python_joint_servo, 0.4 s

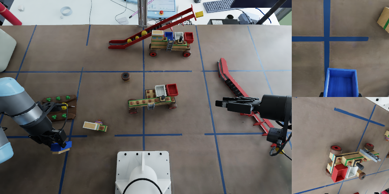R joints 24 -111 127 -19 94 -112, 308 -300 258, 35 63 -69, -32 77 55, 72. L joints -32 -84 -115 -103 -148 -60, 162 380 110, -59 -14 -80, 2 -99 16, 53. Camera 184 -5 699, 32 -2 -95, -3 -100 1
right.servo_j([0.427, -1.940, 2.215, -0.331, 1.635, -1.950])
right.gripper.move(0.072)
left.servo_j([-0.554, -1.473, -2.012, -1.798, -2.581, -1.053])
left.gripper.move(0.053)

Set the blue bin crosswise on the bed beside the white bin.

right.gripper.move(0.071)
left.servo_j([-0.295, -1.459, -2.191, -2.245, -1.926, -1.104])
left.gripper.move(0.012)
